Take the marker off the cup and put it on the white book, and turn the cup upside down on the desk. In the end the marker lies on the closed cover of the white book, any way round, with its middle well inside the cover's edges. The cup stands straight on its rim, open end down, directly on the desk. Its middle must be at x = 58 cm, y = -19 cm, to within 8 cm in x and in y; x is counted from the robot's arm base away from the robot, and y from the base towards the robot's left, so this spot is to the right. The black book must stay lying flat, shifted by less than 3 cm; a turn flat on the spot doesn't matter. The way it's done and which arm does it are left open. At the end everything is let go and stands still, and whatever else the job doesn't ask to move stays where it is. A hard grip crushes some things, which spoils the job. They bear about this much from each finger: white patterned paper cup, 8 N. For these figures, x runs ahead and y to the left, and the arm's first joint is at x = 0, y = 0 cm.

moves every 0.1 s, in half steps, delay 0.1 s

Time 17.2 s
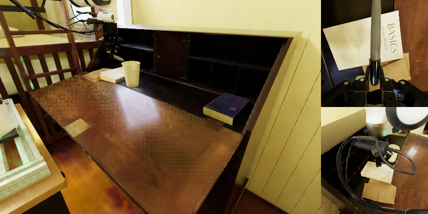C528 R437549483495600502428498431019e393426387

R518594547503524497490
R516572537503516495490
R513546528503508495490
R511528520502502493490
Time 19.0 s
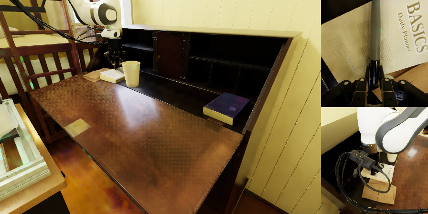C528 R439565491496600503419499441019e401435398

R500500498500500500526
R500500498500500500525
R500500498500500500516
R500500498500500500506
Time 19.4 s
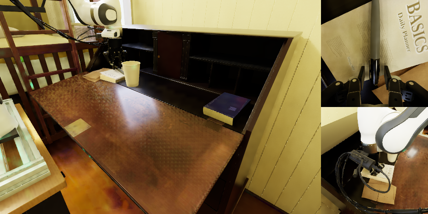C528 R439565491496600503419499441042e401435398

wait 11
R500488494502502501500
R499474488504502501500
R498454461513508503500
R494434436522512507500
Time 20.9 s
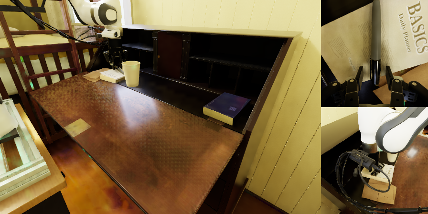C528 R440565490496600504418499442045e400434396

R489424391534516510500
R487422353542518510500
R484436333544520510505
R484456347534516504505
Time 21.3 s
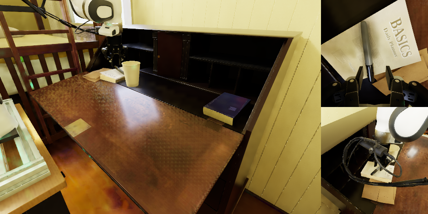C528 R441557479491597522413503451045e396426385

R481468354533516502500
R480476388529512499500
R482474371538516503500
R484472349547522505500
